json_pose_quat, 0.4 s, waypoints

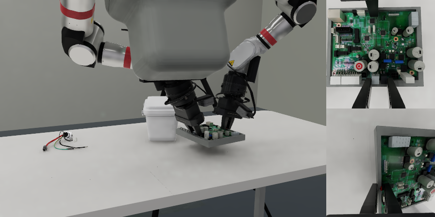R 145 -303 75, -3 26 -97, -14 96 26, 13. L 111 -155 84, 7 -51 -86, -99 -14 0, 28. Camera -839 360 382, 90 -38 -20, -39 -92 0
{"right": {"position": [0.145, -0.303, 0.075], "rotation": [0.007, 0.070, -0.989, -0.131], "gripper": 0.013}, "left": {"position": [0.111, -0.155, 0.084], "rotation": [0.176, 0.728, -0.631, 0.202], "gripper": 0.028}}

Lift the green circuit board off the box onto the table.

{"right": {"position": [0.144, -0.304, 0.058], "rotation": [0.008, 0.073, -0.989, -0.128], "gripper": 0.000}, "left": {"position": [0.109, -0.155, 0.067], "rotation": [0.178, 0.724, -0.636, 0.198], "gripper": 0.000}}
